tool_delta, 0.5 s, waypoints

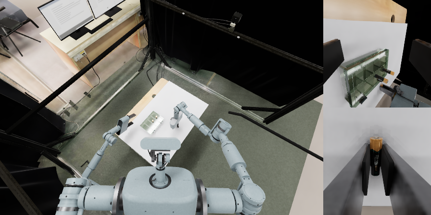R 131 1334 486, 8 100 -5, 57 0 82, 13. L -261 1220 506, 46 59 66, 34 -81 47, 87. Camera 1350, -1 89 45, 100 1 0

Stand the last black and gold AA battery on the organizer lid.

R506481449486527512487 L500500500499500500501
